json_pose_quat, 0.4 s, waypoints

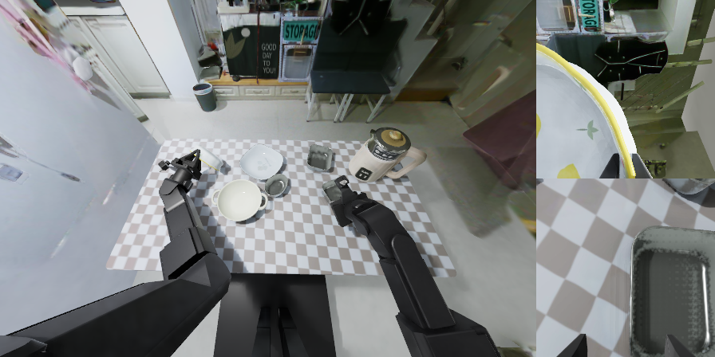R 422 -197 110, 59 11 -80, 41 -89 18, 41. L 600 304 145, 95 -31 9, -9 0 100, 6. Base. Camera 219 26 615, 50 2 -87, 2 -100 -1
{"right": {"position": [0.422, -0.197, 0.110], "rotation": [0.020, 0.921, 0.228, 0.315], "gripper": 0.041}, "left": {"position": [0.600, 0.304, 0.145], "rotation": [0.590, 0.553, 0.389, 0.442], "gripper": 0.006}, "base": [0.000, 0.000, 0.000]}

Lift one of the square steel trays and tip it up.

{"left": {"position": [0.606, 0.300, 0.136], "rotation": [0.625, 0.495, 0.412, 0.440], "gripper": 0.000}}
